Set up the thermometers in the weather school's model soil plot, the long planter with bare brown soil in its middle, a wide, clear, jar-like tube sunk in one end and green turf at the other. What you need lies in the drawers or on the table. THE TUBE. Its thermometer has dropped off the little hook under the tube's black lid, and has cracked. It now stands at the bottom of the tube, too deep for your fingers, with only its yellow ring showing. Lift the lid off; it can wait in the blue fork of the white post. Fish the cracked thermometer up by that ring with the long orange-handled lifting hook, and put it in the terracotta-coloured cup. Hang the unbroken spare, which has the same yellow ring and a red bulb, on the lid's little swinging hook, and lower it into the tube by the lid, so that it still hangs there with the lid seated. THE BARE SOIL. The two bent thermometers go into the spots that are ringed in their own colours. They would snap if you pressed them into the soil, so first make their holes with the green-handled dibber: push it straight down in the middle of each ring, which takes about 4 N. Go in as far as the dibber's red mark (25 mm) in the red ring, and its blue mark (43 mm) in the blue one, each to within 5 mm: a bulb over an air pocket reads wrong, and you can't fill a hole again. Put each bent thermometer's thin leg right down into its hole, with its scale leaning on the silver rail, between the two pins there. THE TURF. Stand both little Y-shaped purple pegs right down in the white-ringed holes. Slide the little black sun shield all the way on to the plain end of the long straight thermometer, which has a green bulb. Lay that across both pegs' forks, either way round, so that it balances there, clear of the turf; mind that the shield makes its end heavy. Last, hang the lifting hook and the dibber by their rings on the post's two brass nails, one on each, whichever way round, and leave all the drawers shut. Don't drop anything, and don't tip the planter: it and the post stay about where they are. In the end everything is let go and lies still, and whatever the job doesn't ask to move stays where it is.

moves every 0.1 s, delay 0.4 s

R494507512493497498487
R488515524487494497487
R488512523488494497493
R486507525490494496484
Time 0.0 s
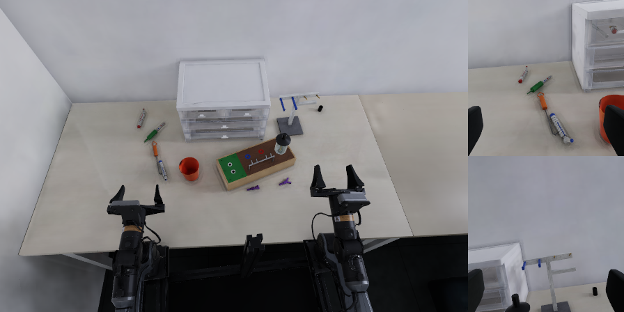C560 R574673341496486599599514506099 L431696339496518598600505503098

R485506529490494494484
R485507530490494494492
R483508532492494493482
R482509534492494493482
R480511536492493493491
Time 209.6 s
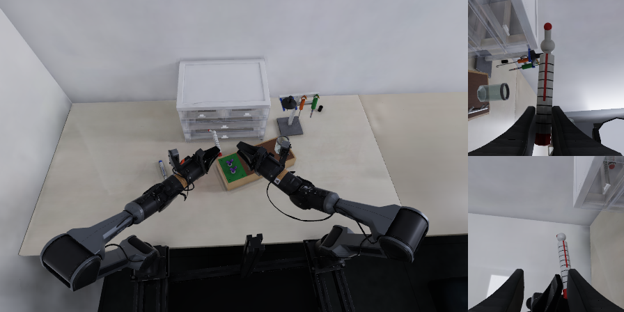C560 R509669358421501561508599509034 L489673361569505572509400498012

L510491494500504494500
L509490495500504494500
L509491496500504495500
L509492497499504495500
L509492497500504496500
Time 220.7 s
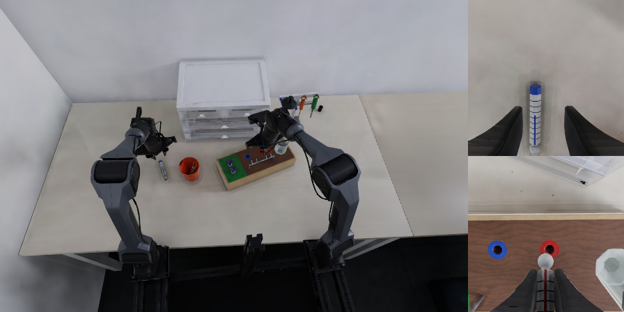C560 R528714389496599512592499539012 L431731389500599511590495543033

R503504499 L501503494495501498500
R503503499 L502501493496501499500
R503502500 L503500493497500499500
R503502500 L503500493497500499500
R503502500 L503500493497500499500
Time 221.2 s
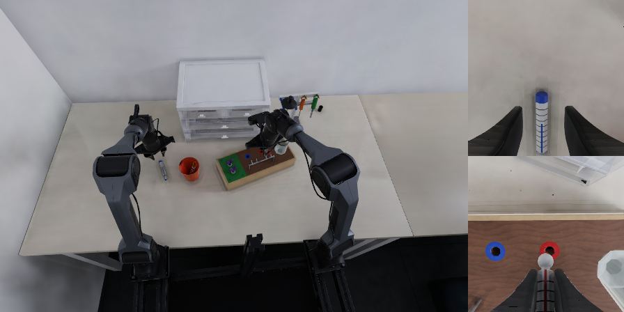C560 R528716389496599511592499539012 L429734390502600505591496542033

R503502500 L503500493497500499500
R503502500 L503500493497500499500
R503501500 L503500494497500499500
R502501500 L502500495
L501500497
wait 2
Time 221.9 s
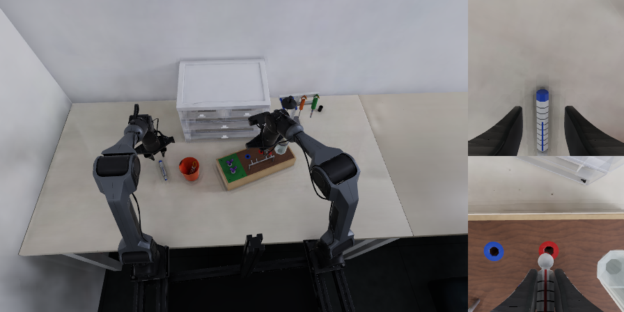C560 R529716389496599511592499539012 L429734389503600504591496542033

hold
R501503500
R501505500500499500500
R501506501
R500506501499498500500
R500504501
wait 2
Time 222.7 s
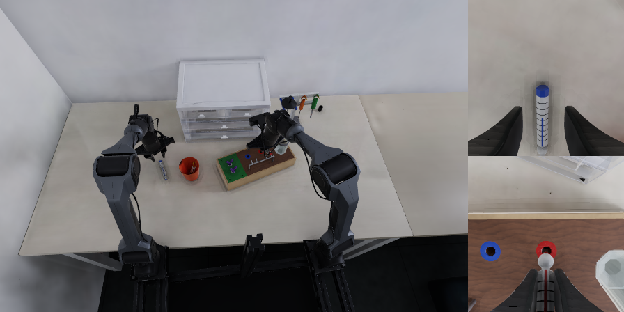C560 R529717389497599511592499539012 L430734389503600502591496542033

R498499500
R498499500
R498499500
hold
hold
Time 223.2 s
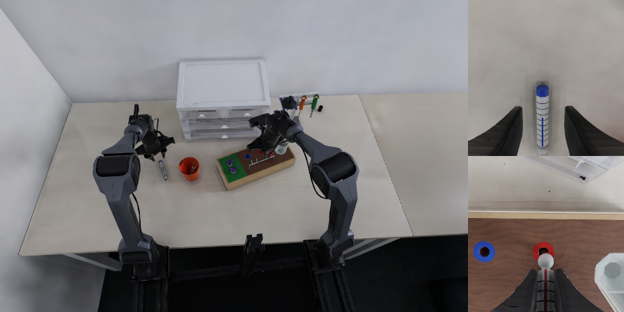C560 R530719389497599510591498541012 L430734389503600502591496542033

hold
hold
R498499500
R497499500
R497499500
R497499500
R497499500
R497499500
R498499500
hold
hold
hold
hold
R500500498
R499500498
R499500498
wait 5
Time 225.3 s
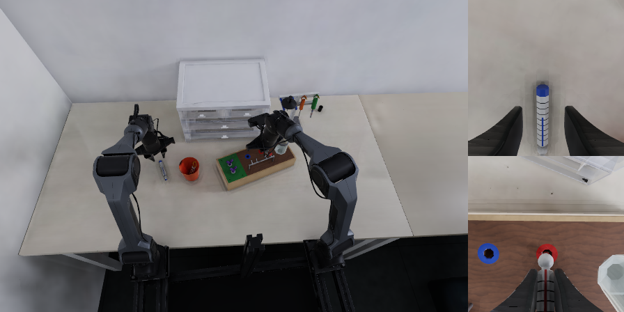C560 R529719389497599511591499541012 L430734389503600502591496542033

R502501499
R503503500
R502504500
R501505500
R501505501
R501506502
R500507502
R500507502
R501506502
R501505501
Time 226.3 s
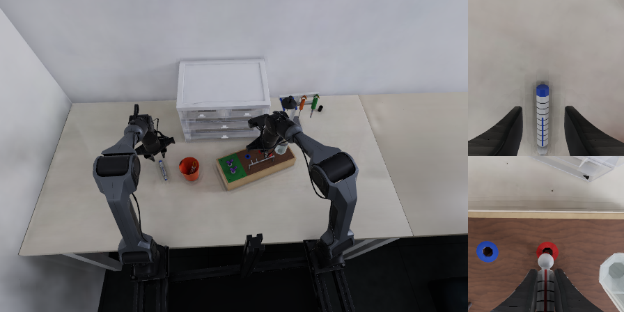C560 R529720389497599510591499541012 L430734389503600502591496542033

R501504501
R501504501
R501504501
R501503501
R501503501
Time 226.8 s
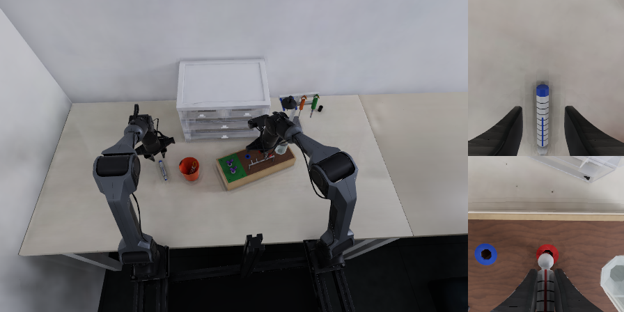C560 R529721389497599510591499541012 L430734389503600502591496542033

R501503501
R501503501
R501503501
R501503501
R501502501
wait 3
R501503501
R501506501
R501507500
R501506500
R500503501
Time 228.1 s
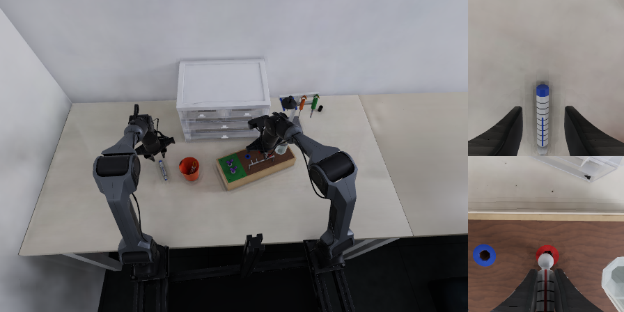C560 R529722389497599510591499541012 L430734389503600502591496542033

R500501501
hold
hold
R500501500500500500514
R500501501500500500511
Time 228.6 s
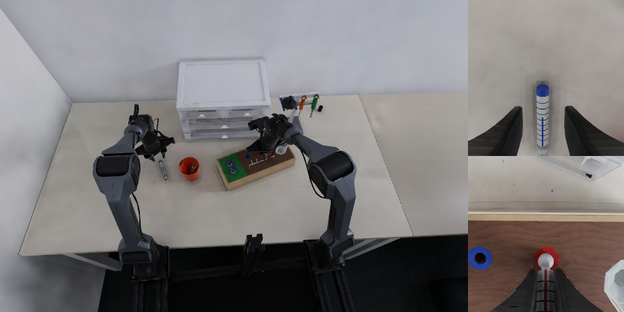C560 R529724389497599510591499540012 L430734389503600502591496542033

R500501500500500500506
hold
hold
hold
R501489498 L500509499
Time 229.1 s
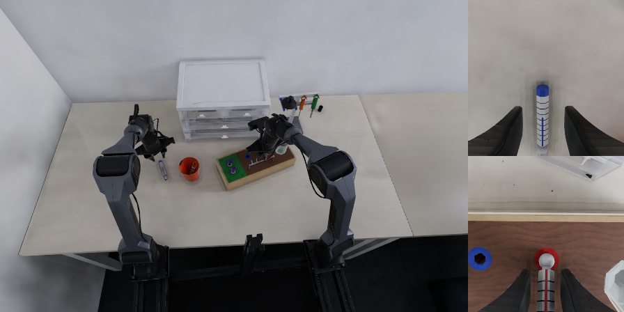C560 R529724389497599510591499540023 L430734389503600502591496542033

R502479497 L501517499
R502479497 L501517499
R502475497 L501517502
R502476497 L500515502
R502476497 L500514503501501501500
R502478497 L500512502
R501483498 L500510502
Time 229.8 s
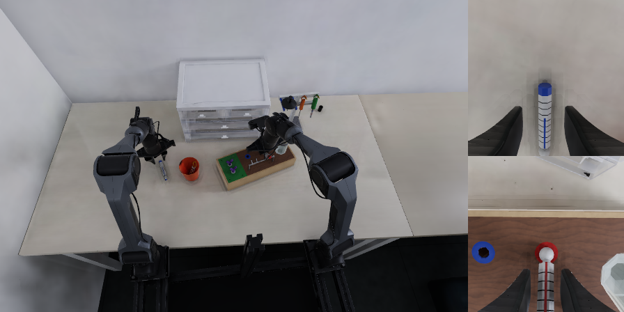C560 R529721388497599510591499540023 L430737387503600501591497542033

R501488499 L500510502
R501491499 L500511503
R501492500 L500513503
R501492500 L500512502
R500492500 L500511502
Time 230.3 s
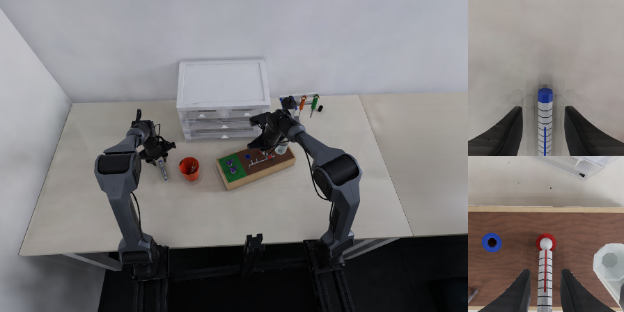C560 R530715387497599510591499540023 L430741387503600501591497542033

R500492500 L500511502
R500492500 L500509503
R500492500 L500507502
R500492500 L500505502
R500494500 L500504502
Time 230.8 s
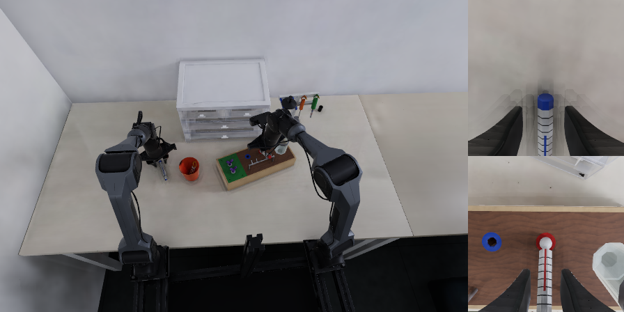C560 R530715387497599510591499540023 L430743387503600501591497542033

R500495500 L500504502
R500495500 L500504502
R500495499 L500504502
R501495500 L500504502
R500495500 L500504502
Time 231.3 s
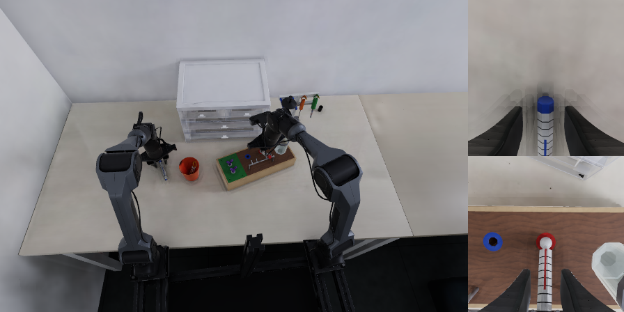C560 R530714387497599510591499540023 L430744387503600501591497542033

R500495500 L501504502
R500496500 L501503501
R500496500
R500495500
R500495500
R500496500 L499501500500500500495
R501496500 L499500500500500500495
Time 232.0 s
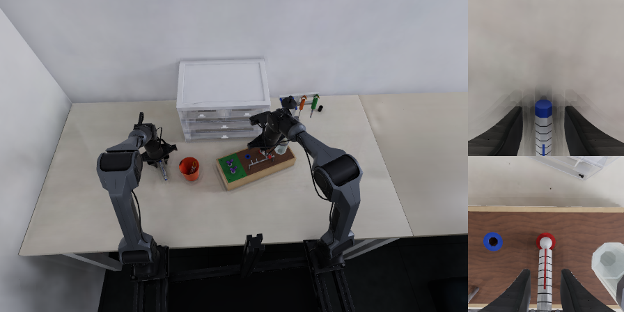C560 R530714387497599510591499540023 L430745387503600501591497542033

R500496500 L500500500500500500490
R500496500 L500500500500500500490
R501496500 L500500500500500500490
R500495500 L500500500500500500490
R500496500 L500500500500500500491
R500496500 L499500500500500500493
R500496500 L500500500500500500494
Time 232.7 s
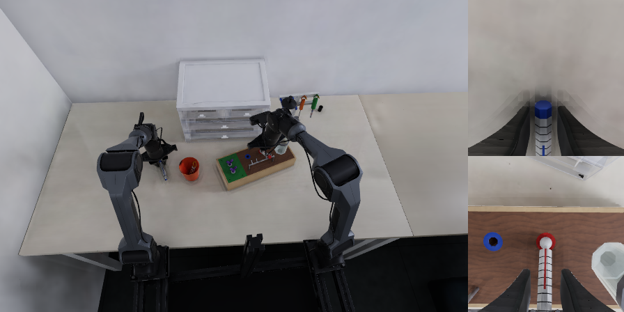C560 R530714387497599510591499540023 L430745387503600501591497541020

R500496500 L500500500500500500495
R500496500 L500500500500499500495
R500496500 L500500500500500500505
R500497500
R500498500
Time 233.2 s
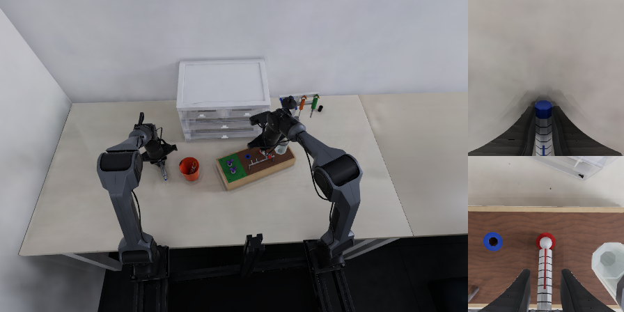C560 R530714387497599510591499540023 L430745387503600501591497541012

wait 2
L500487500
L501474500
L507463496506505500500
L512455494511510500500
L517457490515514500500
L519462490518516501500
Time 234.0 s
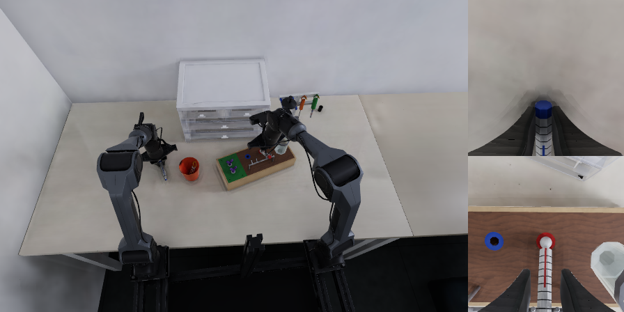C560 R530713387497599510591499540023 L430745387503600501591497541013

L520465491520517501500
L521466492520517501500
L520466492521516501500
L519465493521516501500
L519466493521516501500
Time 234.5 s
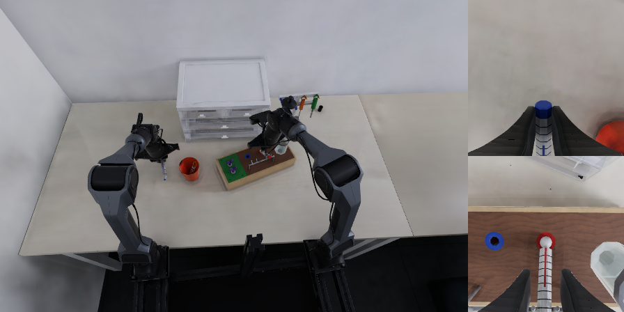C560 R530713387497599510591499540023 L436729383503599517596492527013

L519465493522516501500
R498491495499506505500 L519465493522515501500
R496481490499512510500 L519465493522515501500
R494474485499516515500 L519465493523515501500
R494473482498518516500 L519465492523515501500
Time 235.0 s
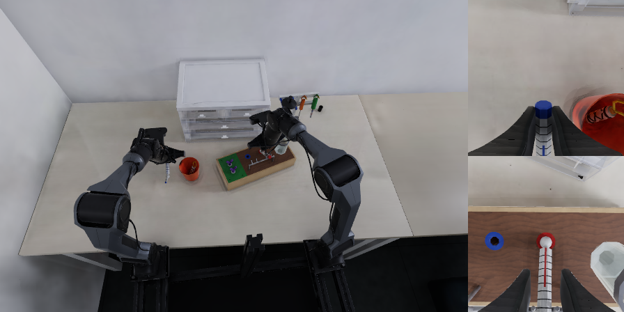C560 R530713387497599510591499540023 L444717378508591541600491502013

R493475482497518516500 L520465492523514501500
R493475482496518516500 L520464492523514501500
R493475482496517517505 L520464492523513500500
R493475482495517517505 L520463491523514501500
R493474482495517518500 L521464490523514500500
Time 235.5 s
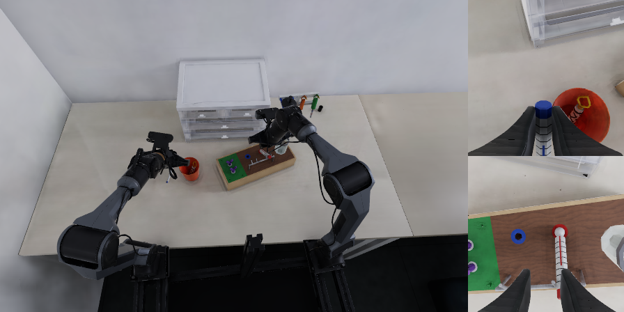C560 R529703384483598512596514525023 L452705372517576563598497478013

R492474482495517518500 L522464489523514501500
R492474481494516518500 L524466488523514500500
R492474482494516518500 L525467486523514500500
R492475481493515518500 L527469484523515500500
R491476480492514519500 L529471483522516501500
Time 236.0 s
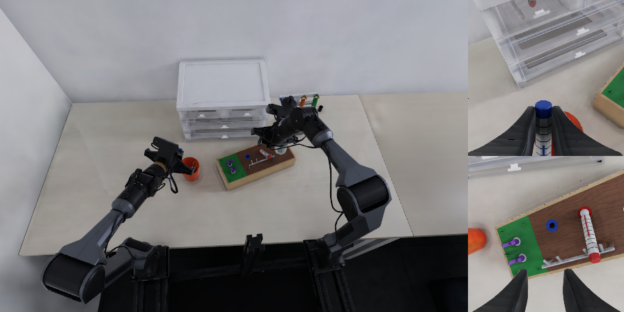C560 R527690378463592515593537502027 L461693367529556578591509460013

R489481477490513519505 L531473481522516501500
R488484475488512519505 L533475480521516501500
R487490472486511518500 L534478478520517500500
R487493470484510517500 L535481478519517499500
R491498479488507511500 L524485484513511499500
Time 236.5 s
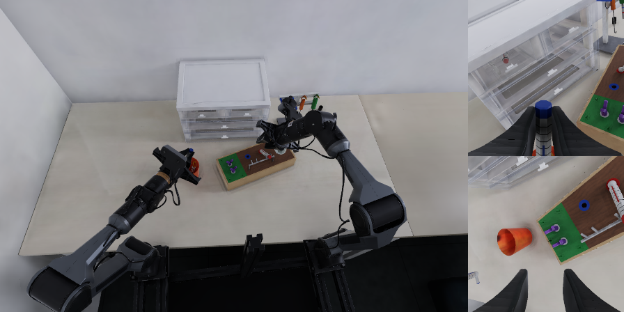C560 R525678371445581518579558480029 L472684361546534582580524445013

R491501479487506510500 L526489484512511500500
R489503477486506511500 L530493482512513501500
R490504478487505510500 L526495485510511500500
R488504477487504510500 L527495483510511499500
R487504477487503509500 L529494482511512500500
